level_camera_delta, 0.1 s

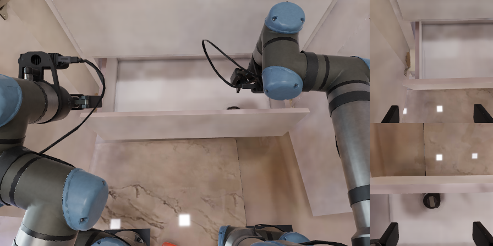R 207 720 414, -1 100 0, -100 -1 -2, 87. L -270 574 299, 0 88 47, 100 -1 1, 88. Camera 1170, -1 92 39, 100 1 0

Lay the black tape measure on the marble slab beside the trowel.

R501531515496500500501
